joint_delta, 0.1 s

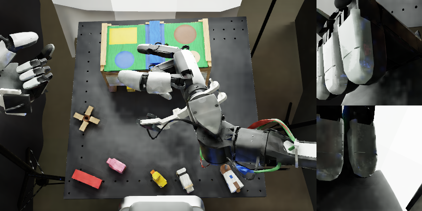R joints -17 -76 47 95 58 -55, 458 65 206, 49 78 38, -81 26 52, 88, tips 33 130 70, 38 14 79, 22 74 4, 36 74 -10, 49 73 -28. L joints 31 -37 77 -68 41 -31, 506 260 216, 82 -52 25, 8 -34 -94, 34, tips 24 -101 84, 23 -40 86, 23 -73 23, 39 -70 12, 57 -68 2. Camera 129 -10 839, 35 4 -94, 0 -100 -5

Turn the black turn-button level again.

R479533512372453436506r500500500 L500500500500500500506t500501500i500499500
